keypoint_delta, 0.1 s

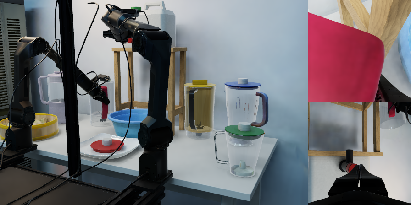R -125 -14 1337, 10 35 93, -99 0 11, 0. L -240 282 1536, 59 69 42, 57 2 -82, 18. Camera 421, 0 18 98, 100 1 0

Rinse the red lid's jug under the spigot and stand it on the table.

R500500500500500500500500500 L500501499489501513509502483
